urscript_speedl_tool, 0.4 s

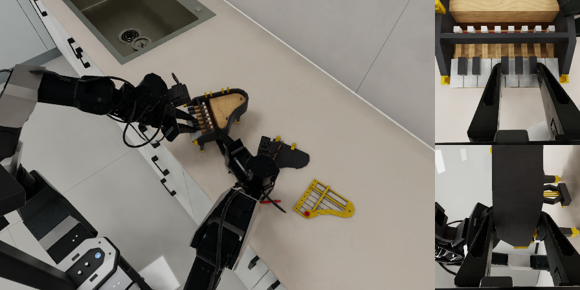R -2 666 435, -53 -1 85, 0 100 1, 40. L -74 656 467, 73 64 22, 28 0 -96, 36. Camera 750, -1 85 52, 100 1 0

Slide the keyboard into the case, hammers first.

speedl(in_tool([0.000, 0.000, 0.000, 0.00, 0.00, 0.00]), a=5) # right
rq_move(255) # right
speedl(in_tool([0.015, 0.000, 0.017, 0.00, 0.00, 0.00]), a=5) # left
rq_move(255) # left
